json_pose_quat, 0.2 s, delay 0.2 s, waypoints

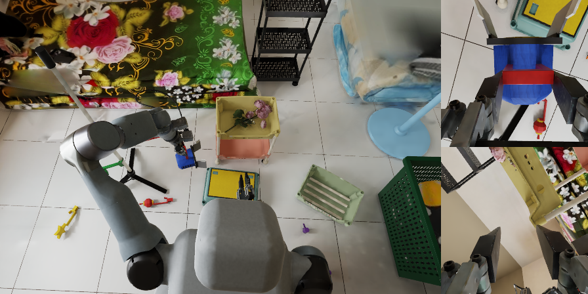R 406 -65 376, 99 11 3, -3 50 -87, 37. L 514 213 371, 7 -24 -97, -94 -34 2, 44. Camera -48 40 1535, 45 1 -89, 6 -100 2
{"right": {"position": [0.406, -0.065, 0.376], "rotation": [0.640, -0.380, 0.583, -0.325], "gripper": 0.037}, "left": {"position": [0.514, 0.213, 0.371], "rotation": [0.082, 0.813, -0.568, 0.098], "gripper": 0.044}}

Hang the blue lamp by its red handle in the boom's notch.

{"right": {"position": [0.406, -0.066, 0.376], "rotation": [0.639, -0.380, 0.583, -0.327]}, "left": {"position": [0.587, 0.233, 0.407], "rotation": [0.075, 0.817, -0.561, 0.106], "gripper": 0.000}}
